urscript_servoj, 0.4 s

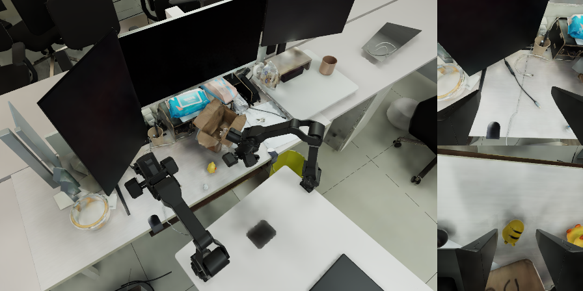R joints 32 101 61 -33 1 -146, 311 -114 39, 25 15 -96, 2 99 16, 46. L joints 0 72 80 -49 1 0, 352 298 300, 75 -3 -66, -2 -100 2, 85. Camera -224 422 1230, 45 -36 -82, -62 -78 0
servoj([0.5563, 1.7551, 1.0570, -0.5788, 0.0101, -2.5471]) # right
rq_move(118) # right
servoj([-0.0069, 1.2528, 1.3943, -0.8597, 0.0190, -0.0024]) # left
rq_move(2) # left

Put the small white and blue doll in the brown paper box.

servoj([0.7524, 1.3996, 0.8891, -0.5968, 0.1078, -2.3642]) # right
